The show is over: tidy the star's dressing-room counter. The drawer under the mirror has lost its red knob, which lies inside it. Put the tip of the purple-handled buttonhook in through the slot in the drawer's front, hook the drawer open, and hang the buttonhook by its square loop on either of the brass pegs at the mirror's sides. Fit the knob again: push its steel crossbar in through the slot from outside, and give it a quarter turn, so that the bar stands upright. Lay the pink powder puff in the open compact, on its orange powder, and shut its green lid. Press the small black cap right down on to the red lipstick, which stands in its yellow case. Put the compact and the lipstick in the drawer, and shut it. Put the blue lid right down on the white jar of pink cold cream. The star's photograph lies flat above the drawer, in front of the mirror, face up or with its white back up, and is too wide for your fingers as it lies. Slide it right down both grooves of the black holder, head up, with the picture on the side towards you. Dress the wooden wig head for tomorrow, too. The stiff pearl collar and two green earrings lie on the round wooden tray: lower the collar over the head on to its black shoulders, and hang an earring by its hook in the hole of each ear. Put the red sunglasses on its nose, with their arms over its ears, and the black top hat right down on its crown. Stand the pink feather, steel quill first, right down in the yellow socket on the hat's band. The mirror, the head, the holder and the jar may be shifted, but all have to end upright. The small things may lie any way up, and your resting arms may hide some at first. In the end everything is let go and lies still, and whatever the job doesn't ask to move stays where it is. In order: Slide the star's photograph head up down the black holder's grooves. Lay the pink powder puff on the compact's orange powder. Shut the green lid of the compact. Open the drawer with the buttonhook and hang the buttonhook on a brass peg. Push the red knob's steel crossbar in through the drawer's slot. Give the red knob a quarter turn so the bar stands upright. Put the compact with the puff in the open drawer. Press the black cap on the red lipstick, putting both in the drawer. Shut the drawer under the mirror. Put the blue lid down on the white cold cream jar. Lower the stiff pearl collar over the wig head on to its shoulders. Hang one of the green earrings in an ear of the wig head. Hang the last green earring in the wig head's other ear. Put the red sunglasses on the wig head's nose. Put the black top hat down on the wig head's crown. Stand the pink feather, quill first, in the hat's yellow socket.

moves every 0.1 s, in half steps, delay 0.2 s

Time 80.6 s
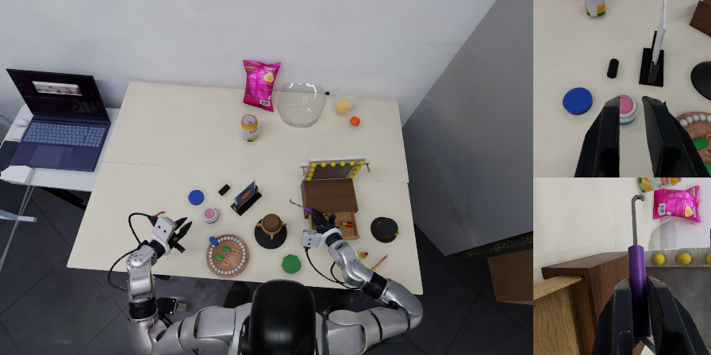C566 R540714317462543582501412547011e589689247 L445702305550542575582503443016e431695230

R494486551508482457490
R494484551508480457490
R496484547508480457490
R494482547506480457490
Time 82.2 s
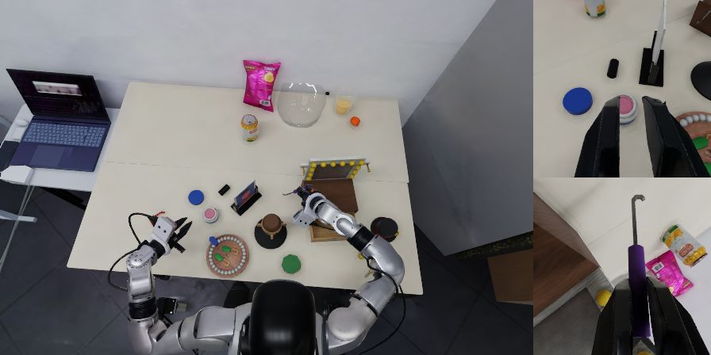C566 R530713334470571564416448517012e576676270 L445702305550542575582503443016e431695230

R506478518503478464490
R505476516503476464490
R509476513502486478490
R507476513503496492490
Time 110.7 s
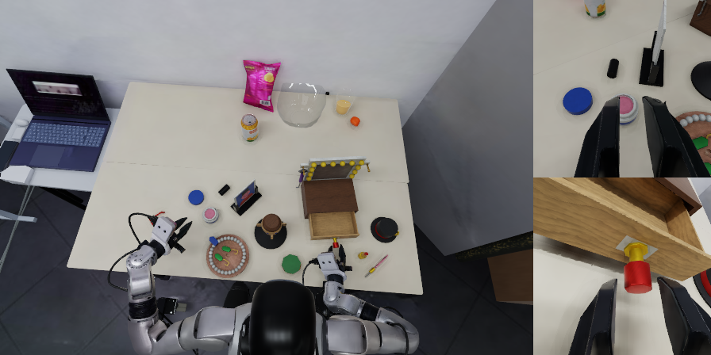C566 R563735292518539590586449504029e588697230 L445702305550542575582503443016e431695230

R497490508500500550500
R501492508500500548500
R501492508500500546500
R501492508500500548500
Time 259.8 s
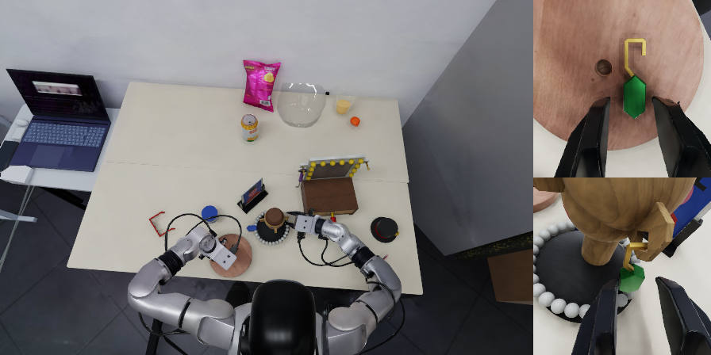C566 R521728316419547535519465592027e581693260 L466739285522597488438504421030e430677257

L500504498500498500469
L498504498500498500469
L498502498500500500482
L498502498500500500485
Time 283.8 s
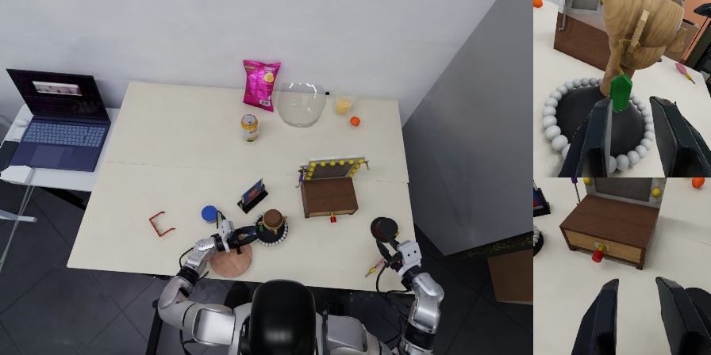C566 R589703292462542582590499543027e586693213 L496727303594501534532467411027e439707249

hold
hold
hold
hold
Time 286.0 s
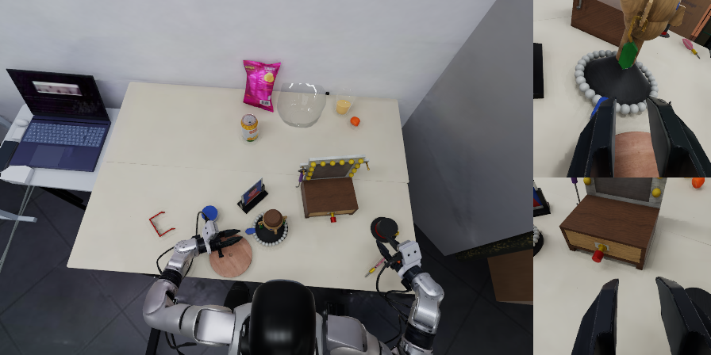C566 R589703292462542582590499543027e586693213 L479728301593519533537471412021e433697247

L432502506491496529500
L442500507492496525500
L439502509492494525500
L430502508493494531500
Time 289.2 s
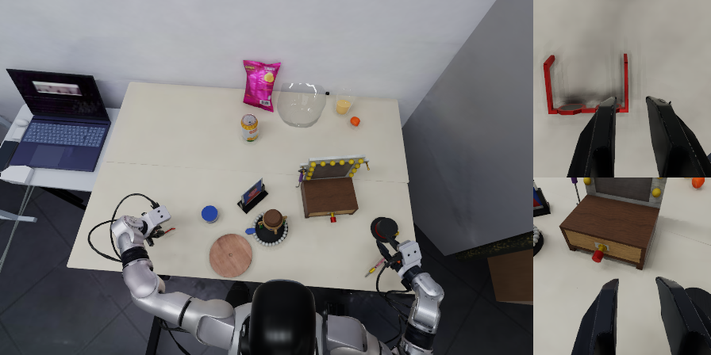C566 R589703292462542582590499543027e586693213 L417730305522596518558502418021e431679259

L490500495
L490500495
L490500495
L492500497
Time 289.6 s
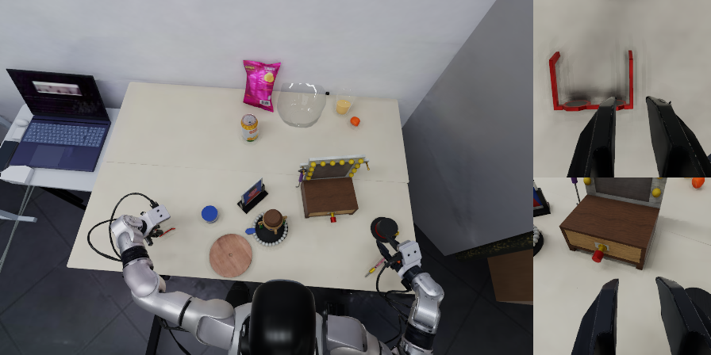C566 R589703292462542582590499543027e586693213 L416730305521596518558503418021e431679259

L496498498
hold
hold
hold
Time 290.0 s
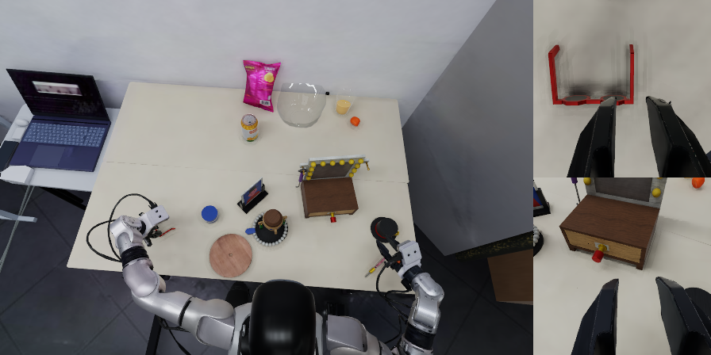C566 R589703292462542582590499543027e586693213 L415730305520596518559503419021e431679259

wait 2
L506520503
L512542505
L515552507
L514548505
L508536503
L502528502
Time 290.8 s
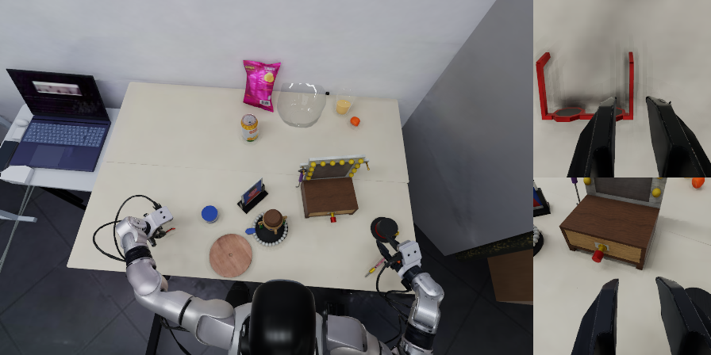C566 R589703292462542582590499543027e586693213 L417736306520596518559503419021e432682260

L502520500
L500512498
L500504500
L502504500
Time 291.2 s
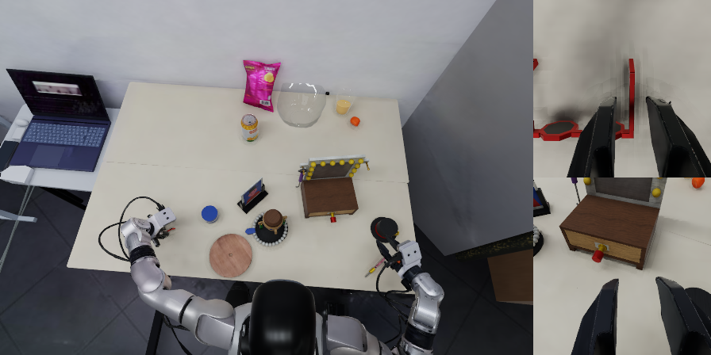C566 R589703292462542582590499543027e586693213 L418740306520596518559503419021e433684261

L502504500500500500478
L502504500500500500478
L502504498498500500490
hold
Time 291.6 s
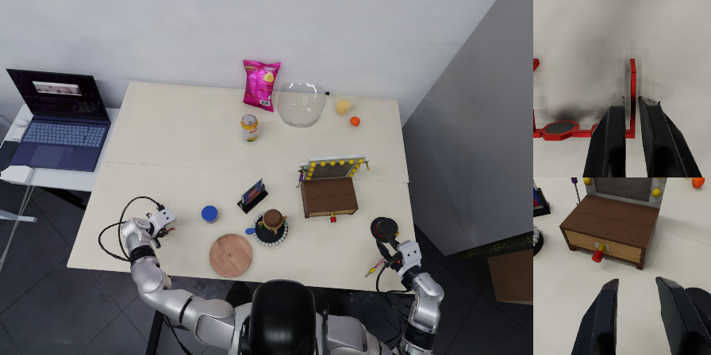C566 R589703292462542582590499543027e586693213 L418740306520596518559503420006e433684261

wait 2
L502488498
L502472498
L500448500
L498432502
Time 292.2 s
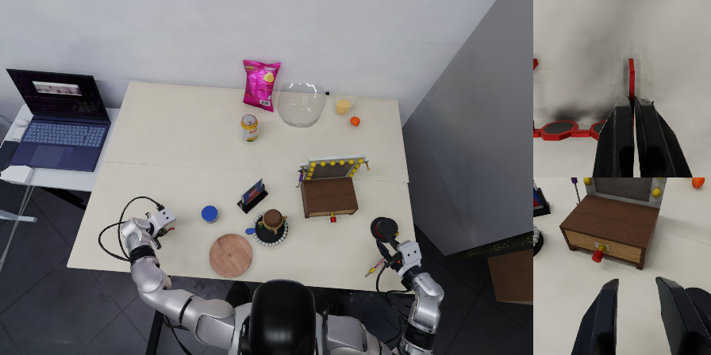C566 R589703292462542582590499543027e586693213 L418740306519597518560503420003e433683261

L503448506
L507470507506500495497
L507488507506500495497
L503488508
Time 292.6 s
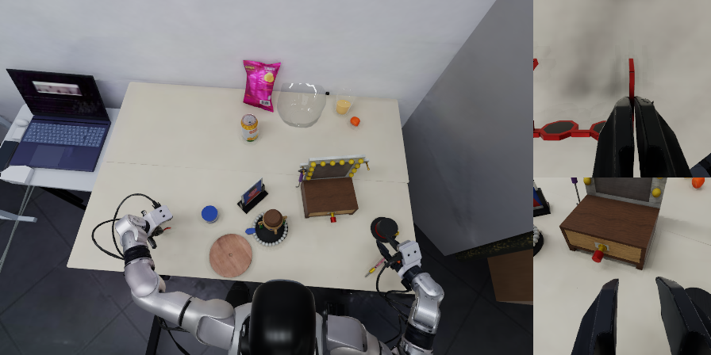C566 R589703292462542582590499543027e586693213 L417732305518597516559502419003e431679259

L501490506
L501490506
L501492506
L500496504
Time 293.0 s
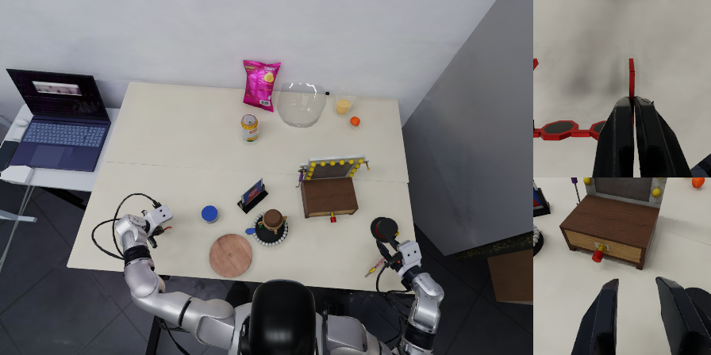C566 R589703292462542582590499543027e586693213 L417731305519597517559502419003e431679259

hold
hold
hold
hold
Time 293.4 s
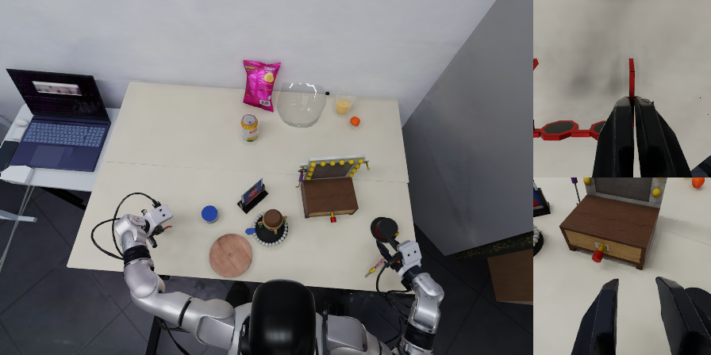C566 R589703292462542582590499543027e586693213 L418731306519596518559503419003e431679259

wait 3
L524488516501498492497
L545476534504494482497
L560470545506490475497
L568472538506490471497
L569470532505488469497
L569470530506490471497
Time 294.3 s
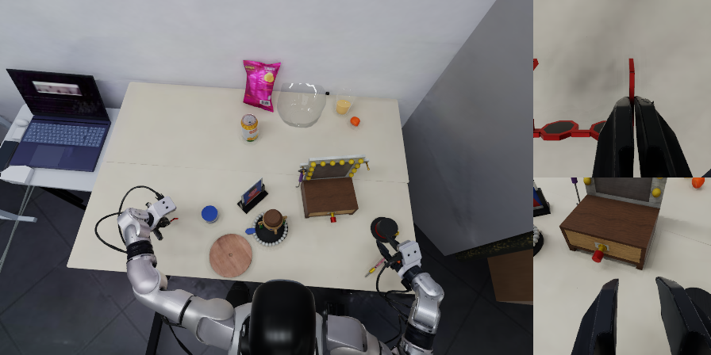C566 R589703292462542582590499543027e586693213 L424726312528593522562500422003e432678261

L571468532507490471497
L575466532509490469497
L569468526507492471497
L573466526507492469497
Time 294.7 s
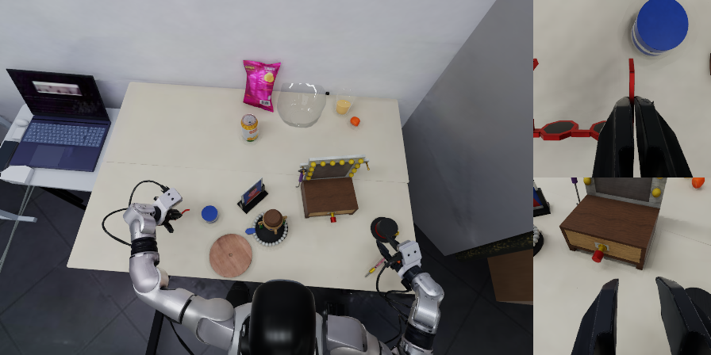C566 R589703292462542582590499543027e586693213 L435721317541587528567492426003e433678262

L575464526507490469497
L570464524509492471497
L570464520509492471497
L574462520509492469497
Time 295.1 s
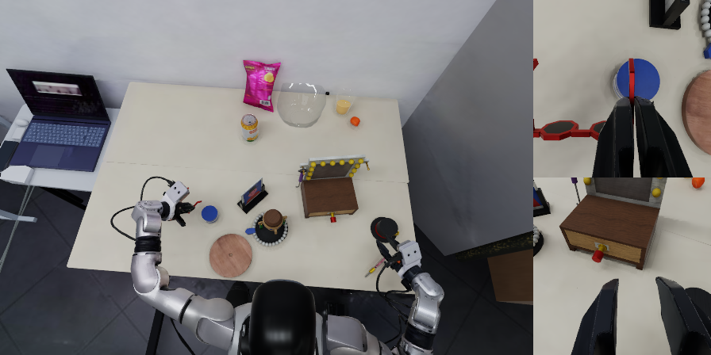C566 R589703292462542582590499543027e586693213 L446715321553577535569485430003e433678262

L570464516507492471497
L571462514507492469497
L573460514509492467497
L569462512509494469497
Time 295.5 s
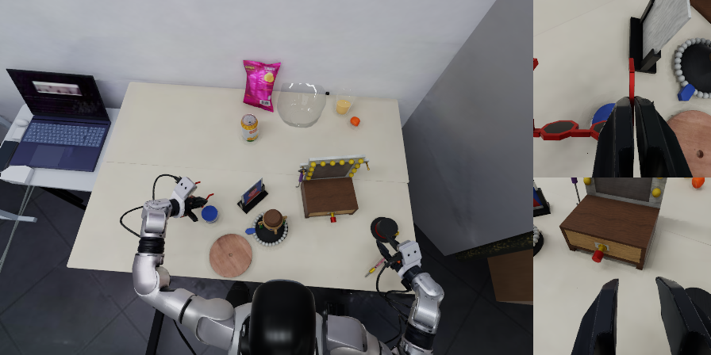C566 R589703292462542582590499543027e586693213 L456709325562566543571477433003e433679262

L569458510509492469497
L573454510509490469497
L567458506509494471497
R473496510508498505518 L562458503510494473497
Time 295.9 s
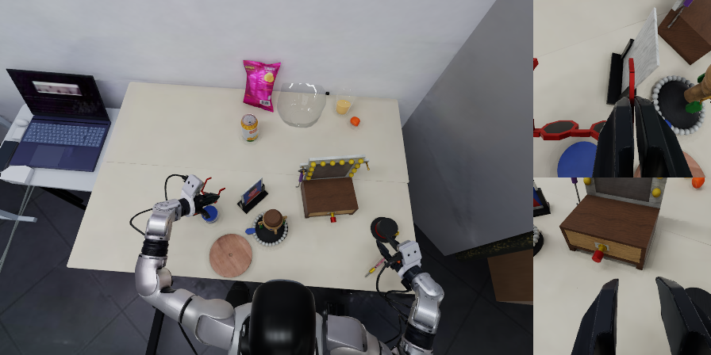C566 R589703292462542582590499543027e585694213 L467704327569553549570468437003e433682262

R444490521515496509518 L558460501510492473497
R418486527521492514510 L564456500509494471497
R439492519513492509500 L546464500508496479497
R439494519513494509500 L544466498508496479497
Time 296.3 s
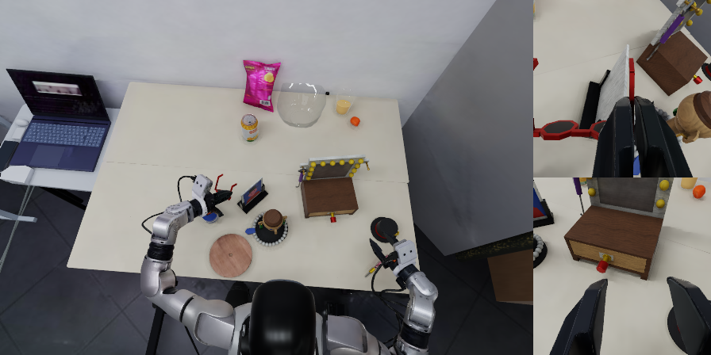C566 R584702294460535585590499543044e584696214 L477699327573540555568459439003e434687261

R432492524517494509500 L548466496508494477497
R414488528521492512500 L562458495509494471497
R437492518515492509500 L544466496508496481497
R435490518515492509500 L544466494508494479497
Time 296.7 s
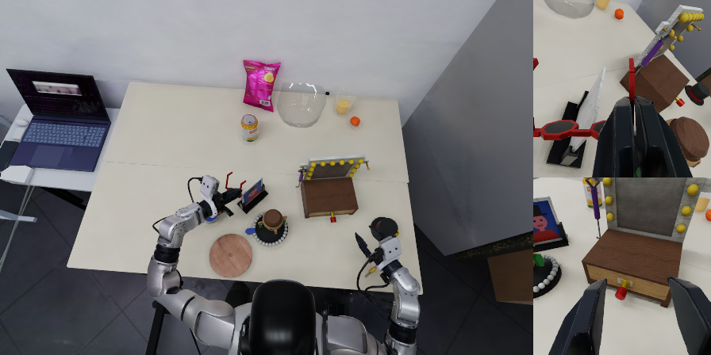C566 R574700298456524587589500545044e581702216 L484695327575528560565453440003e436692261

R430490522517492511500 L547466492508492477497
R412486528523490512500 L561458489509492471497
R435492520515492507500 L543466490508496481497
R433492518515492507500 L541468490508496481497e537542505
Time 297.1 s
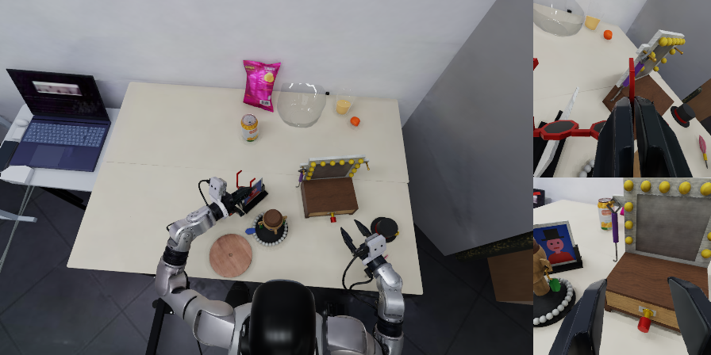C566 R563698302452512587588502548044e578707219 L492690327575517564562447442003e439698262

R428490520519492508500 L547470488508494479497e547548506
R412484526523490512500 L559464483510492473497
R433490518517492507500 L535472489509492485497
R431490516517492507500 L539474487509494483497
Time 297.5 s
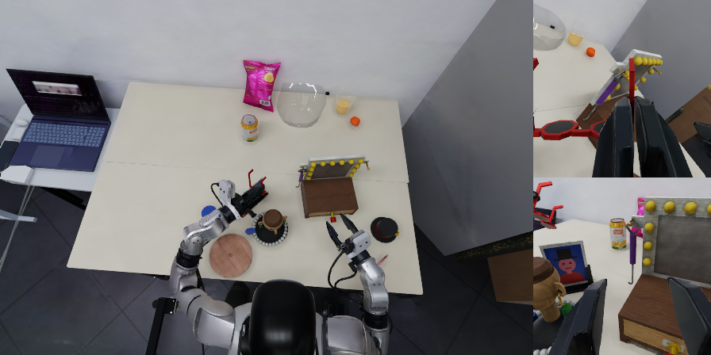C566 R552697306450500586586502550044e573713223 L500685325574504567556441442003e446705263

R426490521519492510500 L547474482508494481497
R416486524521490512500 L556468477510492477497
R431490516517492507500 L543476482509494485497
R439492511514492505500 L536480481507496487497
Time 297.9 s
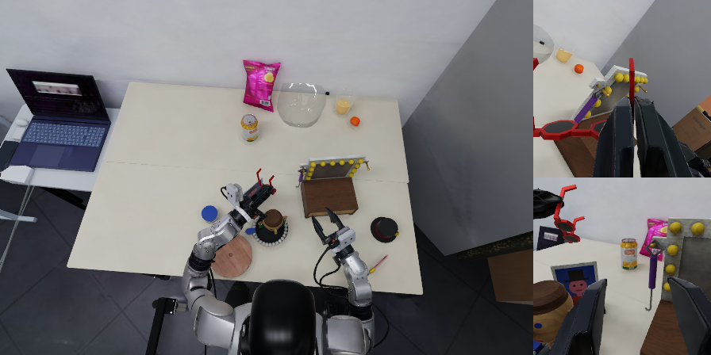C566 R542695310448488584585501553044e567717227 L506680324570492571551436442003e452711263

R445490511513492507500 L534482477507496487497
R447488511513492507500 L536480475507498487497
R453490508510492505500 L530484477507498489497
R458490504510494503500 L526486480505500492497
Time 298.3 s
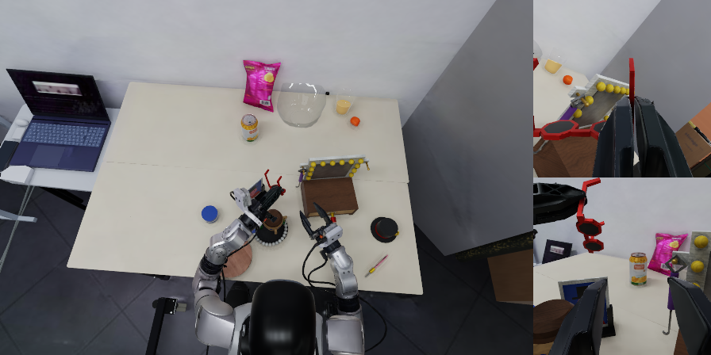C566 R534694314447480582584500554044e562719231 L512677321566484573548434443003e459714262

R462490501508494503500 L524488480503500494497
R464488501508494503500 L522488482503500494497
R464488501508492503500 L521488482503500494497
R466488501508492503500 L521488482505500493497
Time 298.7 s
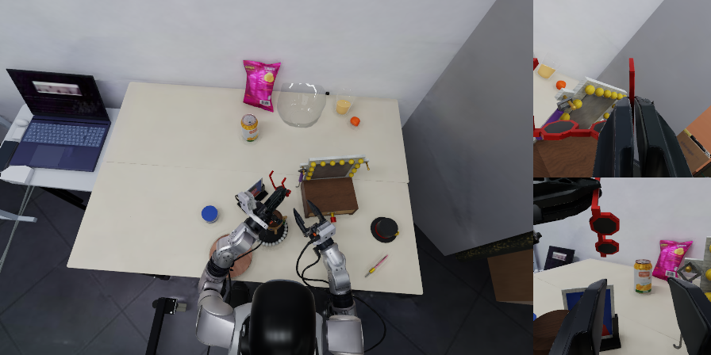C566 R530694315446476581583500555044e559720233 L515676320564480575546432443003e463716261

R466488501508494503500 L520488480506502495497
R472488498506494503500 L519490482504502496497
R476488496506494503500 L513492485
R479488494504494502500 L511494487
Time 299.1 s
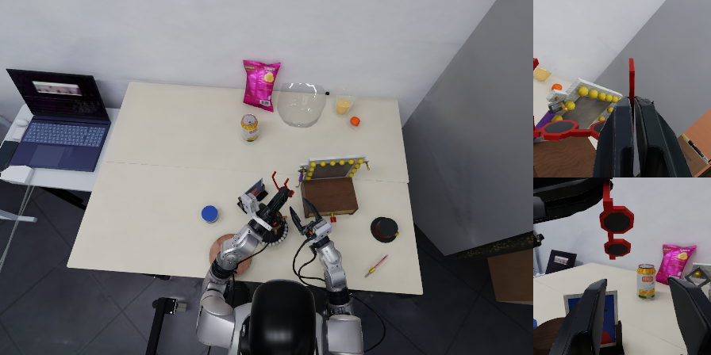C566 R527694316446473580583499556044e558721235 L516675319562478575545432443003e465717261

R479488494504494502500 L511494487
R479488494504494502500 L511494489
R481488494504494502500 L511494489
R485490493504496500500 L507496491
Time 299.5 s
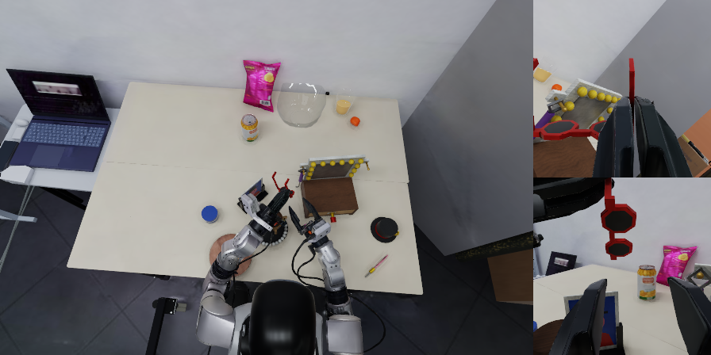C566 R526694317446472580583499556044e557721235 L517675318562477575545432443003e465717261

R492492495 L505498493
R494494497 L502500496
R498496500 L502500498
hold
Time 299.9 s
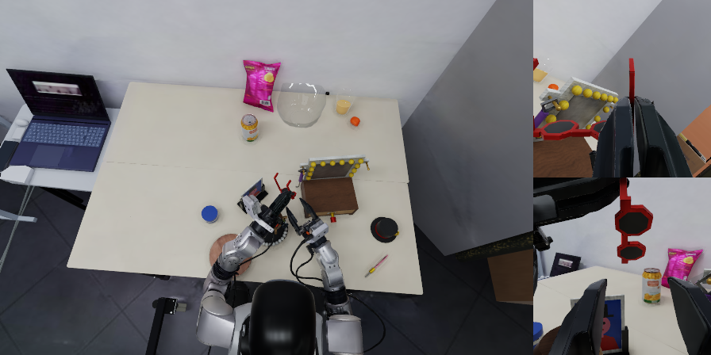C566 R524693316445471578582499558044e557721235 L518674317562477575545432442003e466717260

hold
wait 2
R491494513
R482490524500500502500
R478492528
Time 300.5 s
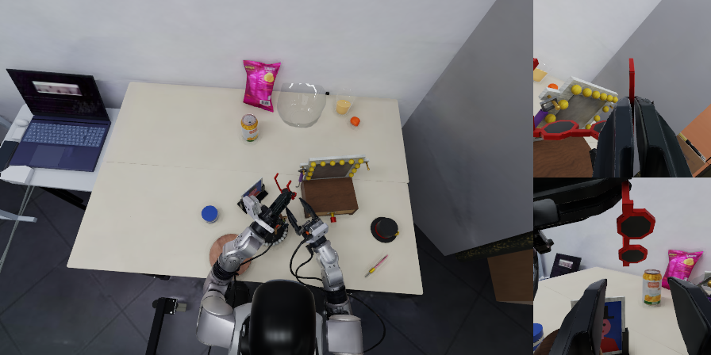C566 R524692316445470578582498558044e557721236 L518674317562477575544432441003e466717260

R482502528
R486504523
R488504521
R489504517
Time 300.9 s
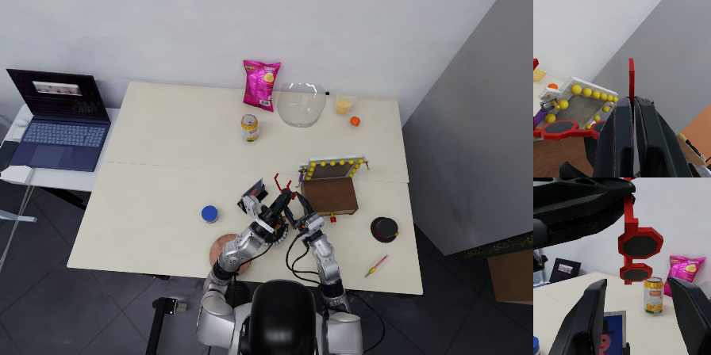C566 R521689320445469577582498558044e555721241 L518674317562477575544432441003e466717260

R491504513
R491504513
R491502513
R489502515
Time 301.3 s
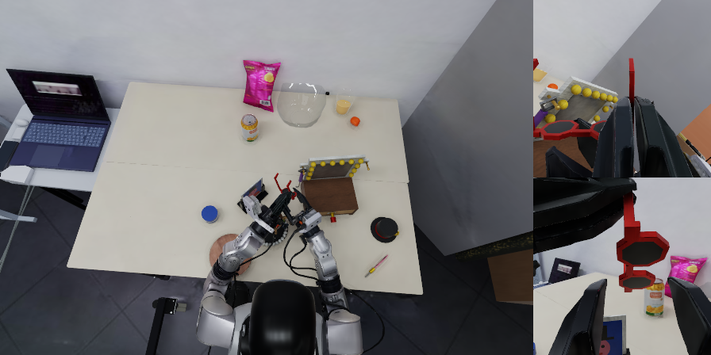C566 R519689323445469578582498558044e554720244 L518674317562477575544432441003e466717260

R493504511
R497506506
R498504504
R498504502
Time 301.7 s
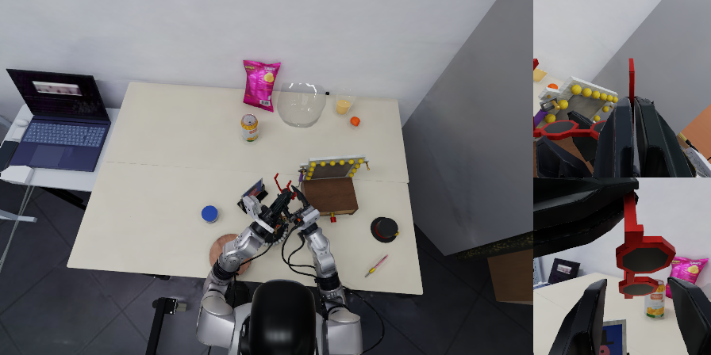C566 R518688324445469578582499558044e553720246 L518674317562477575544432441003e466717260

R498504502498500500460
R498504502498500500460
R498504502500500500469
R498504502500500500474
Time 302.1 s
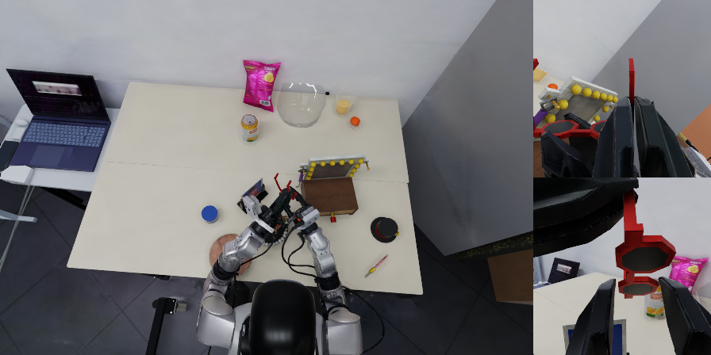C566 R518688324445469578582499557029e553720246 L518674317562477575544432441003e466717260

R500504502500500500474
R500504500498500500474
hold
hold
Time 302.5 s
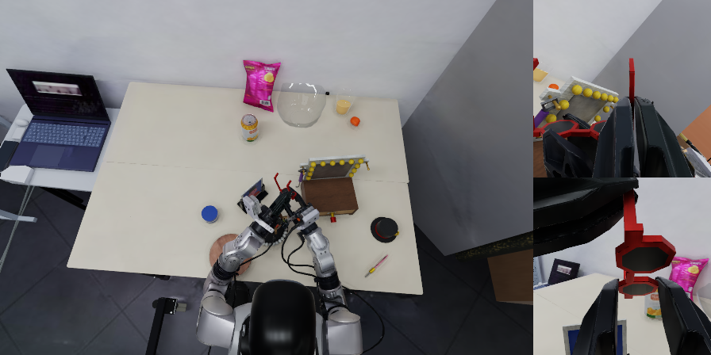C566 R518688324445469578582499557026e553720246 L518674317562477575545432442003e466717260

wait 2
L500498500502500500516
L500498500500500500516
L500500500500500500512
R500494500
R500492500
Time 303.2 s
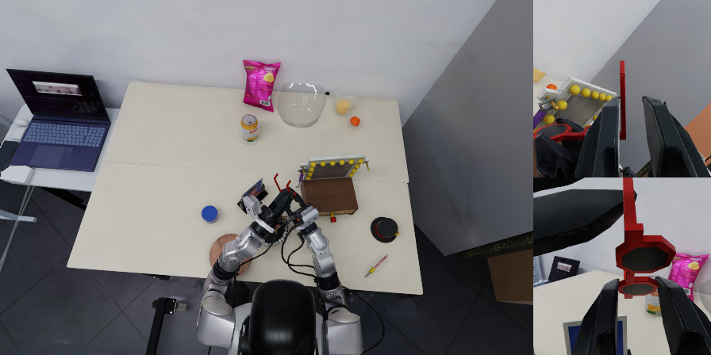C566 R518690325445471578582500557026e553720246 L518674317563476574544433441017e466717260

R500494500
R500494500
R500494500 L487506489
R500496500 L476510478
L455510470
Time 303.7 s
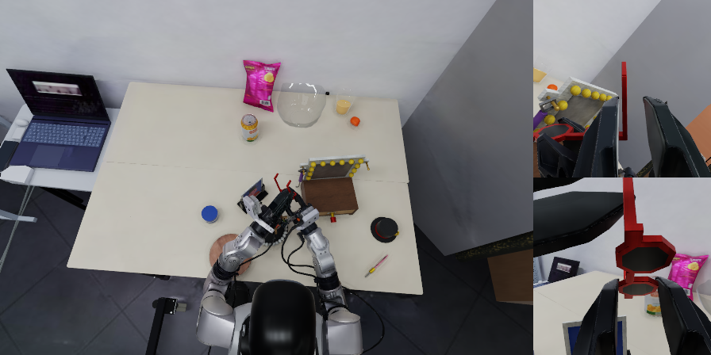C566 R518689325445470578582500557026e553720246 L518674317562476574544432441017e465717260

L449508472
L450504476
L458502482
L465500485
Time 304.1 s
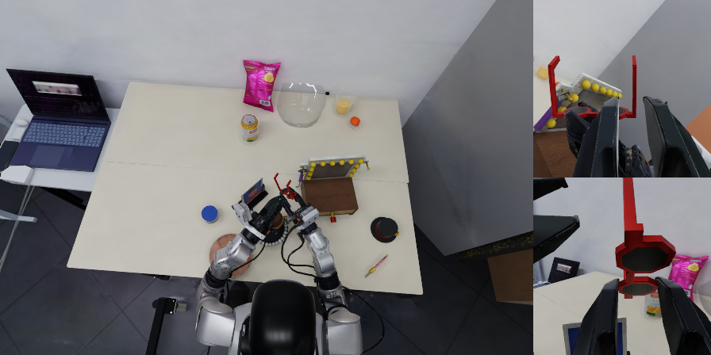C566 R518689325445470578582499557026e553720246 L510676313562477575545432442017e460719254

L471502489
L475502490
L479504492
L481502494
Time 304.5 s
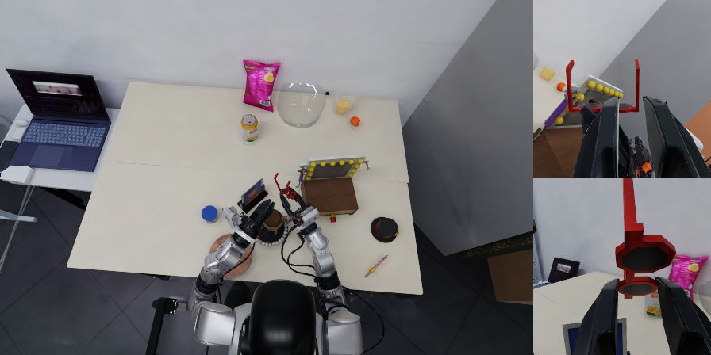C566 R518689325445470578582499557026e553720246 L504677311562476575544432442017e455718250

L483504493
L483504493
L484504495
L490502497
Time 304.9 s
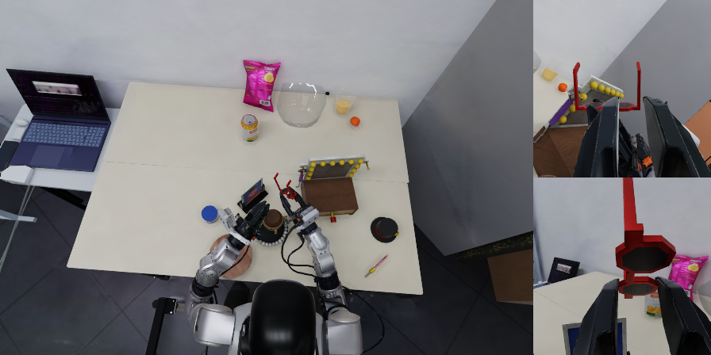C566 R518689325445470578582499557026e553720246 L501677310562476575544432441017e453718247

L494502499
L498504498
L498506498
L498506498
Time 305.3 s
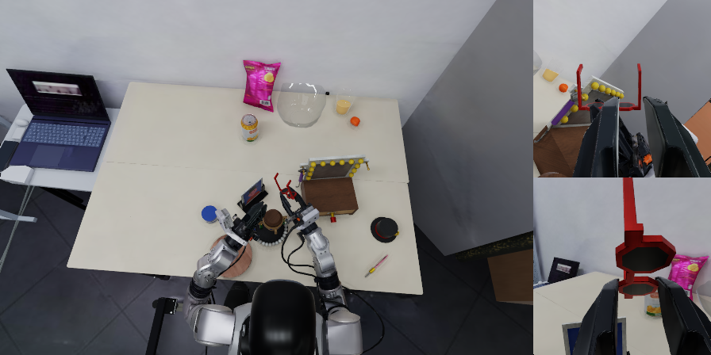C566 R518689325445470578582499557026e553720246 L500677309562475575544432441017e452717246

L498504498
hold
hold
hold
hold
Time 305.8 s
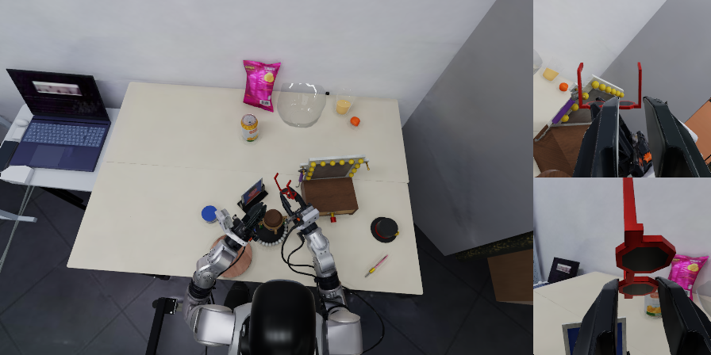C566 R518689325445470578582499557026e553720245 L500677309562476575544432441017e451717246

R518504476495498508490 L482508500501500512500
R536508453489496515490 L466514499500500520500
R547508436488494521490 L454516498500500526500
R544504432484492527490 L440522499498500528500
R540506428481492534490 L428528500499498534500
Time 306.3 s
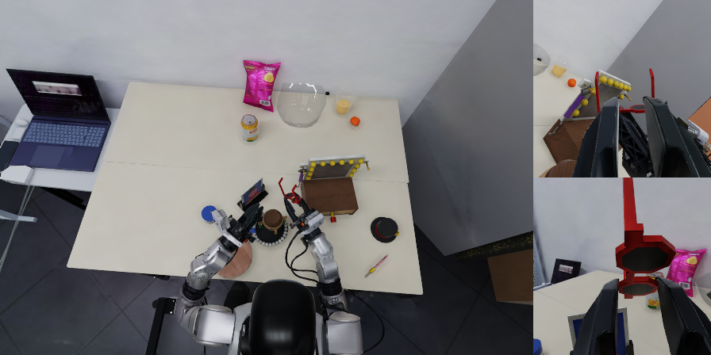C566 R522691320447471579582506557026e554721240 L497679308564481574550436441017e447714244

R525502448486492525490 L444518501500498524500
R520502450484492525490 L442516501500498524500
R520508448478490528490 L434522500501498530500
R516510458482492522490 L442520503500496526500
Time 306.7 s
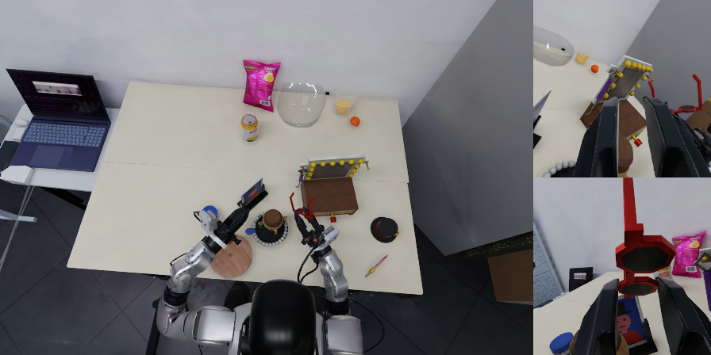C566 R529693310449470581577525558026e555721227 L487683308567494574560446441017e438707239

R510508459482490524490 L438518505502496528500
R510512457478490528490 L428524504503496532500
R507512463480492522490 L438522505500494528500
R501508466480490524490 L434520504502494528500
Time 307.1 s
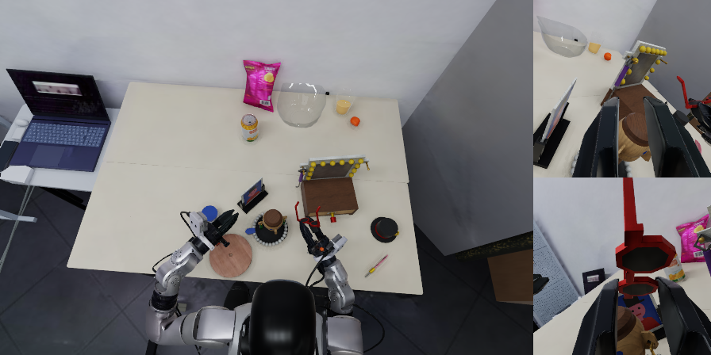C566 R532695303450472582570543557026e555720220 L479687307568505573567455441017e434702235

R501512462476488526490 L428522502503494534500
R499514468480490522490 L436520506500494528500
R495512470478490522490 L434520506503494530500
R491514471474490524490e515480467 L426524503503494534500
